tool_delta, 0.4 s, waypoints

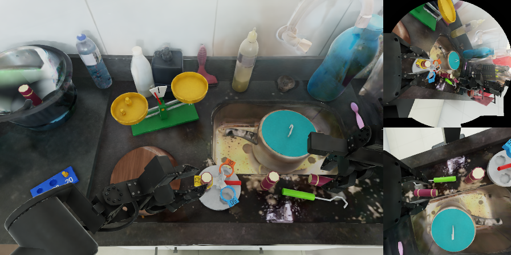R 389 652 214, 0 100 0, 25 0 97, 53. L 17 582 181, 72 57 38, 46 1 -89, 41. Camera 691, 0 87 50, 100 0 0

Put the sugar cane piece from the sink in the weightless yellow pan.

R498499540501500500497 L500500500500500500501
